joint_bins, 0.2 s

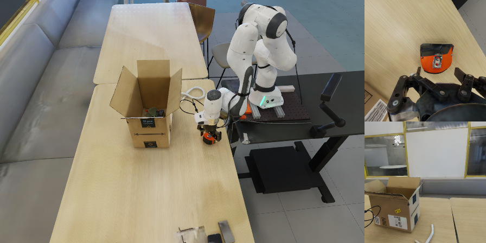R joints 35 25 1 -140 -1 166 -10, 379 288 37, 0 0 -100, -74 68 0, 88. Camera 578 1097 1104, -4 -67 -74, -100 6 0

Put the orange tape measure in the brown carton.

128 131 128 126 128 133 128 255
